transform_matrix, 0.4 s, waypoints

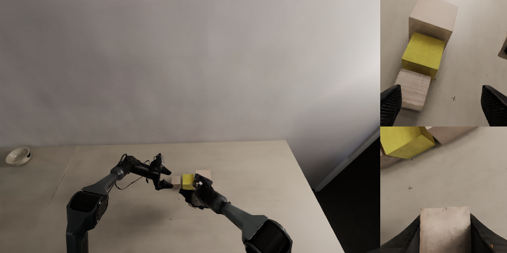R 307 -78 111, 27 14 -95, -36 -90 -24, 40. L 409 45 126, 1 -77 -64, -95 -20 23, 81. Camera -42 -63 950, 70 0 -71, -1 -100 -1
right matrix: 0.890 -0.365 0.275 0.307 -0.412 -0.900 0.140 -0.078 0.196 -0.238 -0.951 0.111; gripper: 0.040
left matrix: 0.304 -0.953 0.011 0.409 -0.606 -0.202 -0.769 0.045 0.735 0.228 -0.639 0.126; gripper: 0.081

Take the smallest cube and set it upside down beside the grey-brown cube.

right matrix: 0.734 -0.671 0.106 0.299 -0.651 -0.651 0.390 -0.060 -0.192 -0.355 -0.915 0.155; gripper: 0.000
left matrix: 0.628 -0.777 0.049 0.374 -0.403 -0.378 -0.834 0.051 0.666 0.504 -0.550 0.172; gripper: 0.082
